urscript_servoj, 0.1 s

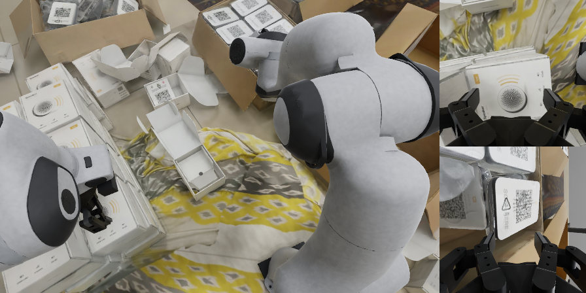R joints -7 27 -10 -108 -78 136 -6, 645 -514 207, 20 -81 -55, 0 -56 83, 55. L joints 0 -39 1 -153 -1 113 45, 332 200 310, -1 -1 -100, -100 0 1, 85. Camera 111 6 865, 40 -18 -90, -39 -92 1
servoj([-0.1182, 0.4678, -0.1815, -1.8799, -1.3662, 2.3802, -0.1113]) # right
rq_move(91) # right
servoj([-0.0031, -0.6878, 0.0126, -2.6709, -0.0104, 1.9673, 0.7940]) # left
rq_move(0) # left

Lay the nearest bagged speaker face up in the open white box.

servoj([-0.1165, 0.5014, -0.1886, -1.8766, -1.4163, 2.3966, -0.0579]) # right
rq_move(90) # right
